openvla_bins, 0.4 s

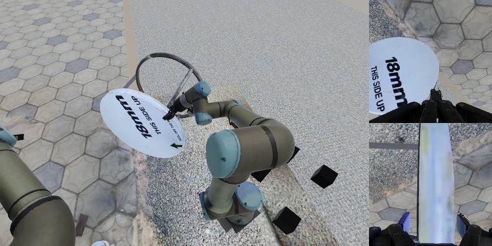R -102 -50 1065, -62 35 70, -34 68 -65, 71. L -658 56 736, 21 -9 97, -96 -22 19, 1. Camera 1321, 0 -63 -77

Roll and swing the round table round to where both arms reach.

122 123 128 127 129 128 206 128 128 128 128 128 128 1
